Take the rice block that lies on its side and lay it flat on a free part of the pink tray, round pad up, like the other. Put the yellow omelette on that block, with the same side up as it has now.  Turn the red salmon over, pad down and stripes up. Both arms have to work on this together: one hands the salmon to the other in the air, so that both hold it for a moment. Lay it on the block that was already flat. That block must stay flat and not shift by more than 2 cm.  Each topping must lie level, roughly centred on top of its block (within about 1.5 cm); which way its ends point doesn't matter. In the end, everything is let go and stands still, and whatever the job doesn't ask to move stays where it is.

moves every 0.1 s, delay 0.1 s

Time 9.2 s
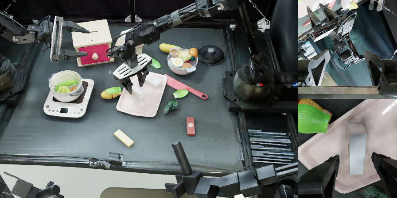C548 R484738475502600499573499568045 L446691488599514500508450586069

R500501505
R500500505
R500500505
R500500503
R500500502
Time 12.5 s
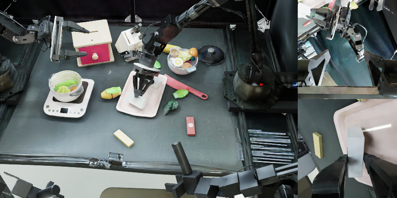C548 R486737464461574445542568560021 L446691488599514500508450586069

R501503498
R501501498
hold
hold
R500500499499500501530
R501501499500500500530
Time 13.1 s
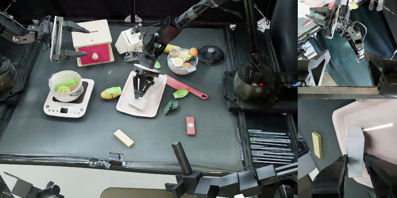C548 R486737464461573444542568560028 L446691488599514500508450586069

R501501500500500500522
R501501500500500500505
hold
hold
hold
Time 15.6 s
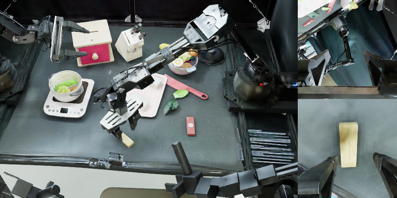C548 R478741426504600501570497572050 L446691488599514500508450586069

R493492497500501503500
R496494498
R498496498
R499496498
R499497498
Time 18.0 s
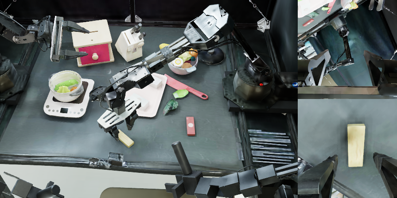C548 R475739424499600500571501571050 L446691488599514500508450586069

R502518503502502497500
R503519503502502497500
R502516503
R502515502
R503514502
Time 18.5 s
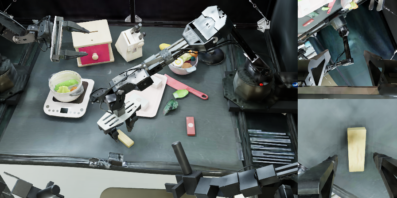C548 R474742425499600501572500570050 L446691488599514500508450586069

R504513502
R504512502
R504512502
R504512502
R504512502
R503509502
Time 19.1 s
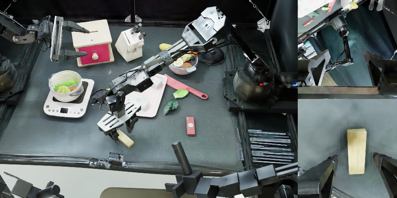C548 R475744425500600501572499569050 L446691488599514500508450586069

R502505501
R500502501
hold
hold
hold
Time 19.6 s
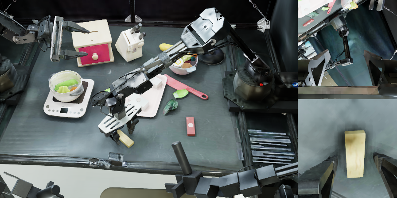C548 R475745425501600502572498569050 L446691488599514500508450586069

hold
R499499501499500500460
R499499501499500500460
R499499501500500500473
R499499501500500500486
R499499501500500500486
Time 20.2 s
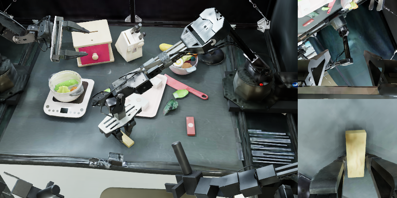C548 R475745425502600501572498569025 L446691488599514500508450586069

R499499501500500501486
R499490501
R500481500500499500490
R501458505500496500490
R500437509499494502490
R505443529499494503490
R512460548499494503490
R517479563499495502490
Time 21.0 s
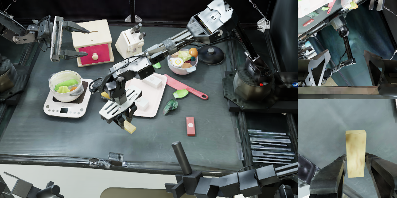C548 R479729433502600502565497576025 L446691488599514500508450586069

R519488568499495501490
R520494567499495501490
R522497565499494501490
R516509546500496501490
R511521528
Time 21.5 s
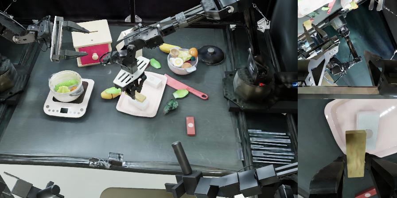C548 R486728463502600501558498581025 L446691488599514500508450586069

R506525510
R504523502
R503520500
R503518499
R503514499
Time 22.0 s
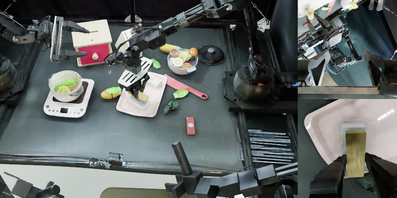C548 R487735465500600501558499582025 L446691488599514500508450586069

R503512499
R503509499
R503507499
R503505499
R503505499
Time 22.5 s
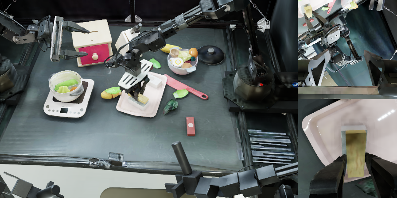C548 R488737465501600501558499582025 L446691488599514500508450586069

R502503500
R501502500
R502502500
hold
hold
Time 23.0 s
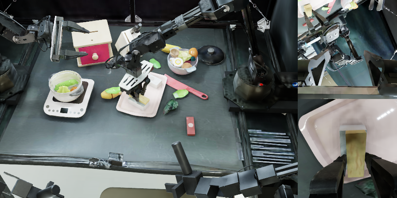C548 R488738465502600501558498582025 L446691488599514500508450586069

hold
hold
R499500500500500500526
R500500500500500500526
R499499500500500500520
hold
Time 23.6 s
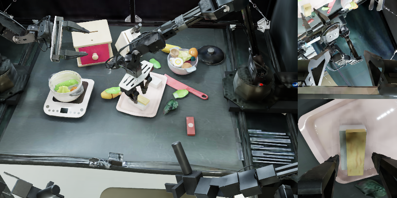C548 R488738465502600501558498582049 L446691488599514500508450586069

hold
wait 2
R499485500500504500500
R499470500500507500500
R513461491500516501500
R527458481500522503500
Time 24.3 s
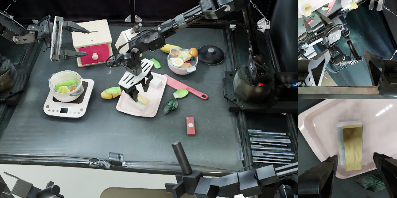C548 R490733465504600501565496576050 L446691488599514500508450586069

R544472470500524502500
R556487464499524501500
R560496463499524501500
R561498463500525500500
R561499463500524500500
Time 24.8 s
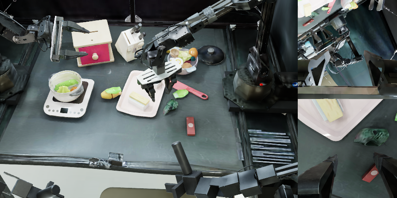C548 R511725451502600500591498542050 L446691488599514500508450586069

R562501464500524500500
R554519471500524500500
R545537476500524499500
R527539487501518499500
R514534496501512499500
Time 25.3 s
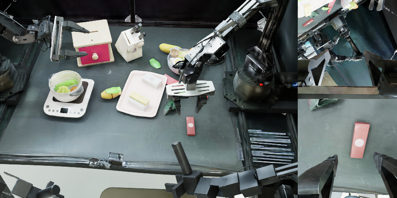C548 R531733438500600499600500506050 L446691488599514500508450586069

R507522501501506498500
R506512502501502498500
R505506502
R505505502
R505505502
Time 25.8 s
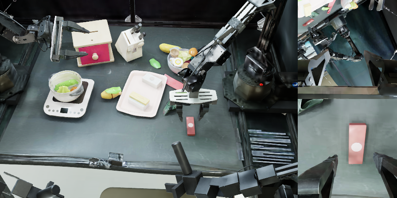C548 R532737438500600499600500502050 L446691488599514500508450586069

R505505502
R504503501
R502502501
R502502500
hold
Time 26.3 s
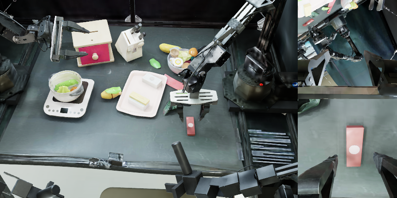C548 R533738438501600500600499501050 L446691488599514500508450586069

hold
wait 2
R499500500500494500500
R499499500500488500500
R500499500500480500500
R499499500500475500500
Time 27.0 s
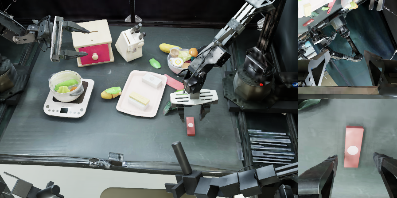C548 R533738438502600500599498514050 L446691488599514500508450586069

R498499500499473501500
R497499499499472501500
R496498499499472501500
R496498499499472501500
R495497499499473501500
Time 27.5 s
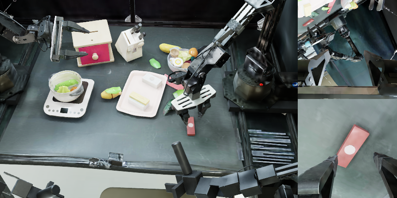C548 R534739439503600501582497556050 L446691488599514500508450586069

R495497498499473501500
R494497498499472501500
R494497498499472501500
R494497498499472501500
R495497498499473501500
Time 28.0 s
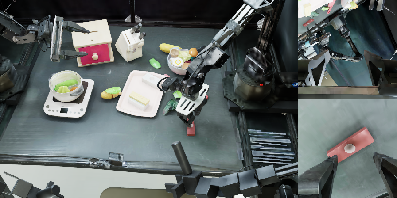C548 R534739439503600501550497587050 L446691488599514500508450586069

R495497498499472501500
R494496497499472502500
R494496496499472502500
R495497496499472502500
R495497496499471501500
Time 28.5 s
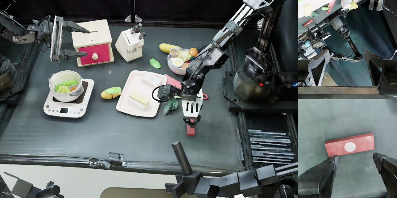C548 R534739439503600502507498600050 L446691488599514500508450586069

R494497496499471501500
R495497497499472501500
R495496496499472502500
R495496496498471502500
R494496496498471502500
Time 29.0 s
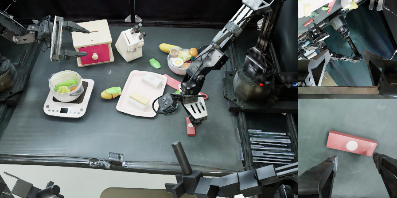C548 R534739439502600503462498593050 L446691488599514500508450586069

R494496496498472502500
R494496496498472502500
R495496496499472502500
R495496496499472501500
R496496495499471501500
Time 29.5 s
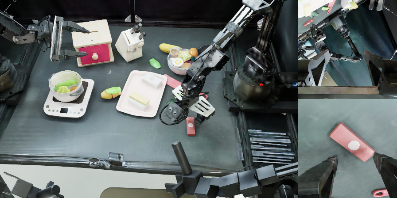C548 R534739440502600503425499567050 L446691488599514500508450586069

R495496495498471501500
R495497495498472501500
R495497496498472501500
R496497496498472502500
R496497495498472502500
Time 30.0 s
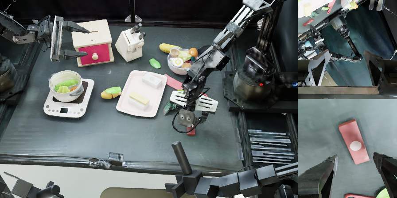C548 R533739439501600503404500527050 L446691488599514500508450586069

R497496496499478501500
R498496497499483501500
R498497498499491501500
R497496497498496501500
R498496498
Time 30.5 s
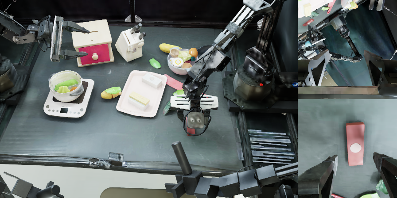C548 R533739439501600502400501504050 L446691488599514500508450586069

R498496498
R497496498
R497496498
R498497499
R499498499
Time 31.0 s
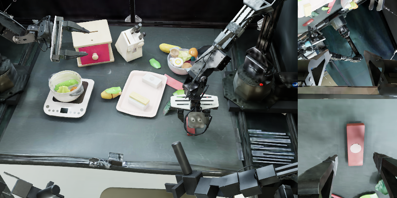C548 R533738438500600501400500503050 L446691488599514500508450586069

hold
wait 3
R499503500
R499506500
R499509500
R500511501
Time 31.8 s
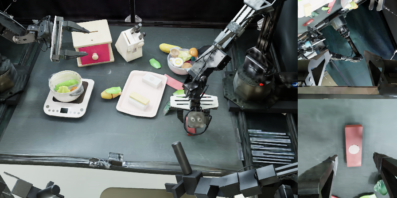C548 R532739438499600500400499503050 L446691488599514500508450586069

R502509502
R503510502
R503511503
R503512503
R504513503
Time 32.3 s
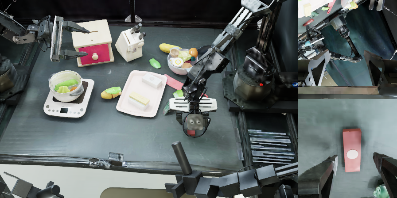C548 R531742437499600500400499503050 L446691488599514500508450586069

R504510503
R504509503
R504509503
R504508503
R504506503
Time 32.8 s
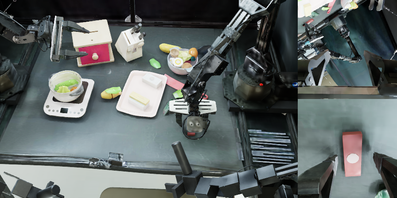C548 R531744437499600500400499503050 L446691488599514500508450586069

R504505503
R504505503
R503504502
R502502502
hold
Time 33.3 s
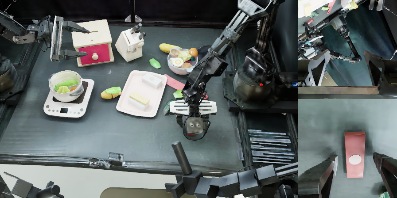C548 R532745438500600501400500503050 L446691488599514500508450586069

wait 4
R500500508
R501500515
R500499517
R501500516
R501500510
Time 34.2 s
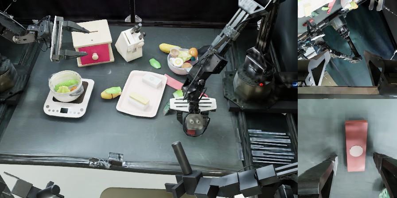C548 R533745443500600501400500503050 L446691488599514500508450586069

R501500504
hold
hold
hold
R500500501500500500460 L500500500500500500486
R500500501500500500460 L500500500500500500486
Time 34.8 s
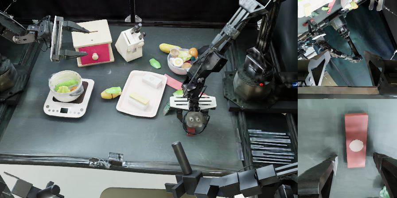C548 R533745444500600501400500503037 L446691488599514500508450586064

R500500500500500500472 L500501500500500500492
R500500500500500500485 L500500500
R501500500500500500485
R500500500500500500485
R500490499 L503500499501500499500
R500480499 L506499498502501499500
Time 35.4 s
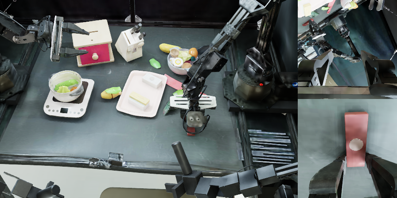C548 R533745444500600501400500503025 L447691488599514500507449586056

R497469498495501509490 L511498495503502498500
R493463497490503518490 L516495494504502496500
R492463499487504523490 L518494493505502495500
R492465501486506524490 L519493492505503495500
R489466504486507524490 L518493493504503495500
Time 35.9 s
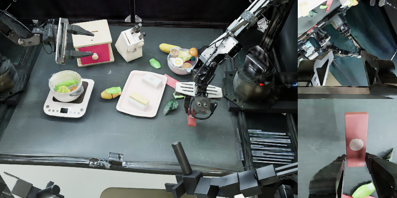C548 R532731444478597489403478507025 L452692486599511498508444583056

R487467506486509524490 L518493493504502494500
R482469510487511523490 L518493493505502494500
R479469512487512523490 L518493493505502493500
R474470517488514522490 L518493493504502493500
R470471520488515522490 L518493493504502493500
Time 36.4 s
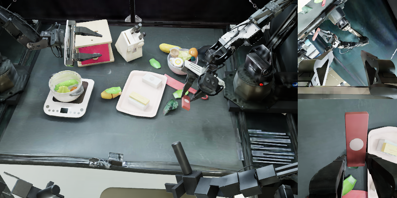C548 R525717449443579478419449528025 L460691483600503496505439579056

R463473526489518521490 L518493492504502493500
R459474529490519520490 L518493492504502493500
R455473533490519520490 L517493492504502493500
R452474535491518520490 L517493493504502493500
R449472538492518521490 L517492493504502492500
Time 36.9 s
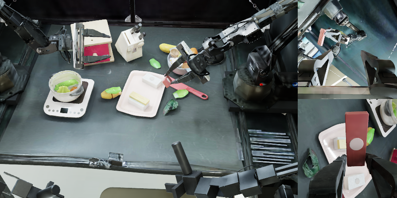C548 R508707462417555487448434554026 L467690481600495493502434575056

R447469539492518521490 L516492493503502492500
R444465540492517523490 L516492493503501492500
R443463541493516524490 L515492493503501492500
R452469534495512521490 L512493493502501493500
R461473526496509518490 L509493495502501495500
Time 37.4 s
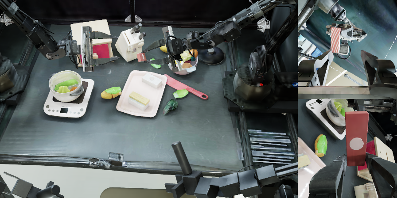C548 R487696479404527505483429568026 L474689478599486491496430572056

R477481514497505511490 L505493497501501497500
R487486506498502507490 L503494498
R493491501498500504490 L501494498
R494492501498500503490 L501494499
R494491501499501503490 L500495499
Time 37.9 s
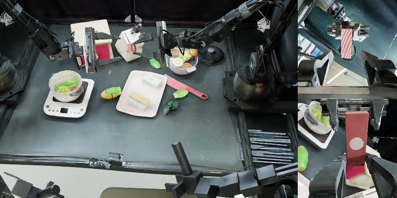C548 R483694482402520507491429569026 L475688478598485490496430571056

R495492501 L500496499
R496493500 L500496499
R497496499 L500496499
R498498499 L500496500
R499499499 L500496500
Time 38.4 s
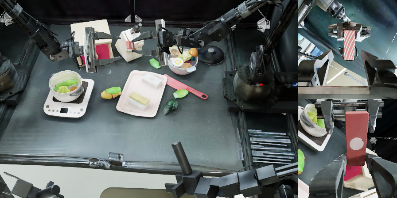C548 R482692483402518509493429570026 L475688478598484490496430571056

L499497500
L499497500
hold
hold
hold
hold
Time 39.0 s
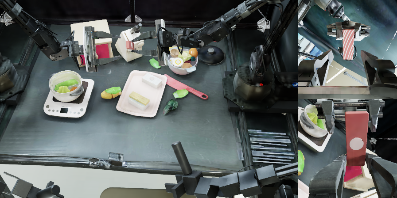C548 R481692483402518509493429570026 L475687478598483490495430571056

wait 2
L509499500
L519497500
L522497499
L521501500
L516502501
L512504502
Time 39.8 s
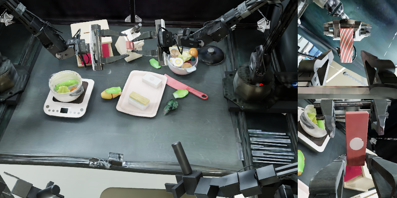C548 R481692483402518508493429570026 L482684476598482490495430571056

L507505502
L504504503
L503504503
L503505503
L503504503
L503504503
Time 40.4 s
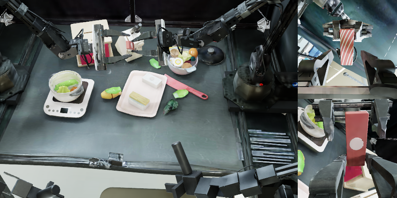C548 R481692483402518508493429570026 L483684476598483490495430571056

L502503503
L501502503
L500501502
hold
hold
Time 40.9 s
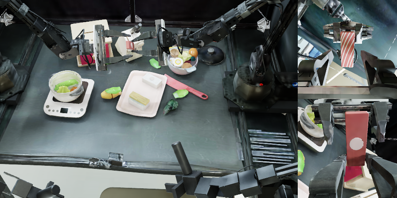C548 R481692483402518508493429570026 L484685477598483490495430571056

hold
hold
L500500500500501500460
L500500500500501500460
L500500500500500500466
L500500501500500500484
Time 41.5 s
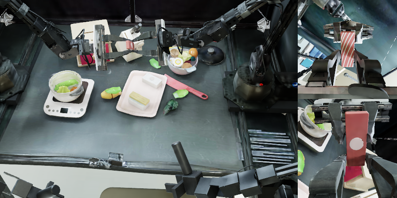C548 R481692483402518509493429570026 L484685477598483489496430571025

L500500500500500500484
L500500500500500500485
hold
hold
hold
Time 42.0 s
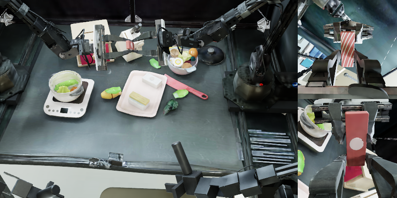C548 R481692483402518509493429570026 L484685477598483489496430571025

hold
R500500499500500500523
R500500499500500500523
R500500500500500500517
hold
hold
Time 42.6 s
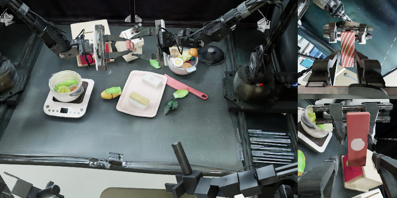C548 R481692482402518508493429570047 L484685477598483489496430571025

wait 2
R512498501499500499500
R523496500498501499500
R541498505489505495500 L502504502500500504490
R552501511480508491500 L504507503500500508490
R553506519476512489500 L509513507500499516490
